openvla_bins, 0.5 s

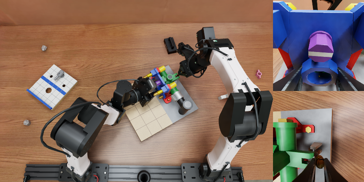R 197 -82 854, -34 24 91, 84 -35 41, 14. L 83 -15 850, 85 -33 42, 47 82 -31, 44. Camera 888, 0 -36 -93

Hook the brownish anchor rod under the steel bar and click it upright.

122 131 126 138 143 121 0 129 129 127 128 128 127 0
